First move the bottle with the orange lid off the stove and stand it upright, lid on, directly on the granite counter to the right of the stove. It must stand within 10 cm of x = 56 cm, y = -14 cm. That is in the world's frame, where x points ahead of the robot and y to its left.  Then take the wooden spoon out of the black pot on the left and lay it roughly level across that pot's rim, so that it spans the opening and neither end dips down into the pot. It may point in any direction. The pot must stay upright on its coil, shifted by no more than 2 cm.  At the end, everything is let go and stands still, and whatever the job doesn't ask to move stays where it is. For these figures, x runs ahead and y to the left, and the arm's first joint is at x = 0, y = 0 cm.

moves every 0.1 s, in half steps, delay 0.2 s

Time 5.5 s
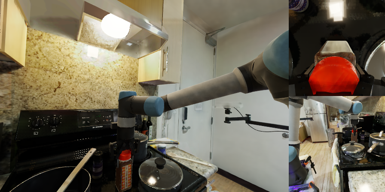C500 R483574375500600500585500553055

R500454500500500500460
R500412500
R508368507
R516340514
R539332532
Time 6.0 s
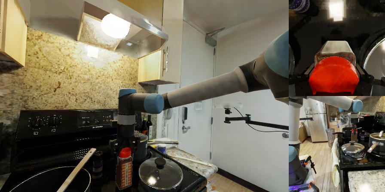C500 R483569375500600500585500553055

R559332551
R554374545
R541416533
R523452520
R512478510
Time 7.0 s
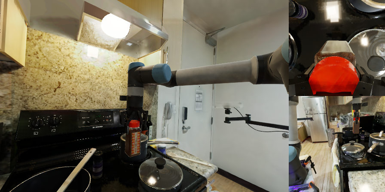C500 R490542382500600500585500553055

R499504498
R499504498
R499504498
R499504498
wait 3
R509500513500506500490
R535496556500520500490
R577490613500544500490
R632482678500570500490
R688476728500594500490
R664480688500580500490
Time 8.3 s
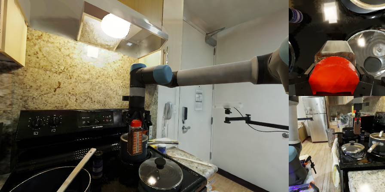C500 R494542388500600500589500546055

R705476704500594500490
R658482645500570500490
R702480661500584500490
R740478666500598500490
R701482632500580500490
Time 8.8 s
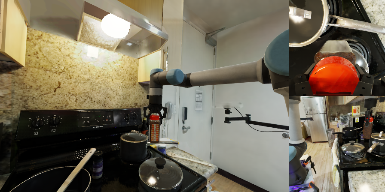C500 R519539417500600500600500504055

R728480629500588500490
R730480610500586500490
R722482594500582500490
R685486570500568500490
R628490545500548500490
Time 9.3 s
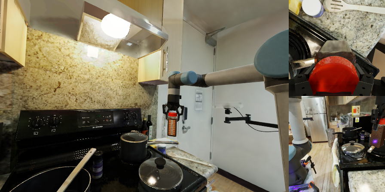C500 R552536438500600500592500460055

R580492525500528500490
R542494512500516500490
R522496504500508500490
R512498501
R506498499
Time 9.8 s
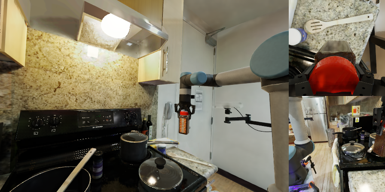C500 R570535446500600500579500439055

R504498500
hold
hold
hold
hold
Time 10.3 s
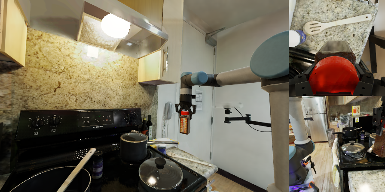C500 R571535446500600500578500438055

R497514504
R496552511
R494606519
R494666523
R494716519
R497744508
R501748493
R502726481
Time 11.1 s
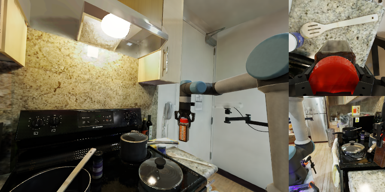C500 R571552448500600500578500438055

R504678476
R503620479
R502572486
R500540491
R500522496
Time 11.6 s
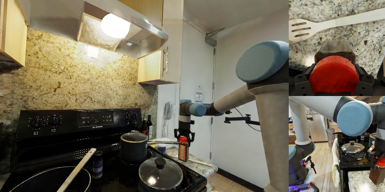C500 R571581446500600500578500438055

R499514498
R499510498
R499508498
R497504499
hold
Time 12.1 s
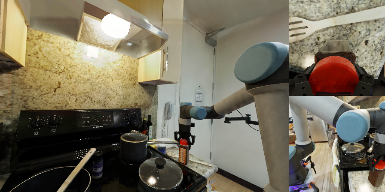C500 R571585446500600500578500438055

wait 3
R501500502
R501502502
R501504502
R501506502
R501506502
R502508499
R502508499
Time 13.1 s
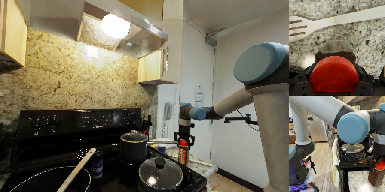C500 R571586446500600500579500438055

R502508499
R502508499
R502510499
R502510499
R502510499
